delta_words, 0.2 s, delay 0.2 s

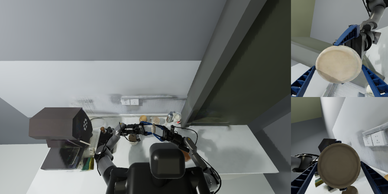R 90 898 443, -91 -27 31, 22 30 93, 96. L 68 896 451, 94 -30 -14, 26 93 -27, 100. Camera 1200, 1 74 67, 100 -1 0

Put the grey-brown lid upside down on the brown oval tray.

R right 32 down 13 near 7 tipaway 1 ccw 1 tipright 7 close 14 L left 25 up 18 away 3 tipaway 0 open 1
